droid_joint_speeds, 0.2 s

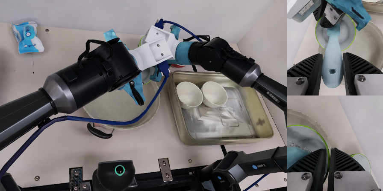R joints 32 81 -65 -2 33 -38, 354 -61 215, 59 38 -71, 79 -41 45, 6. L joints -59 75 -74 20 56 8, 247 18 272, 56 -38 -74, -82 -41 -40, 30. Camera -107 193 734, 48 -35 -80, -18 -94 30

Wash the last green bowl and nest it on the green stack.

[0.00, 0.00, 0.00, 0.00, 0.00, 0.00, 1.00, 0.02, -0.02, 0.00, -0.18, 0.09, 0.03, 1.00]
